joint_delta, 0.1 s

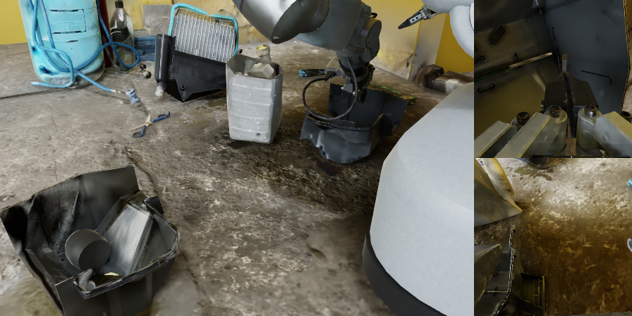R joints -129 58 68 112 39 -7 -25, 260 -460 287, 79 13 -61, 15 -99 -2, 101. L joints 29 -82 61 -79 -112 9 -32, 265 -276 123, 8 -64 -76, -14 -77 63, 2. Camera -142 735 527, 55 -68 -48, -77 -64 0

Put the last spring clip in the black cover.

L511468509559508499522498
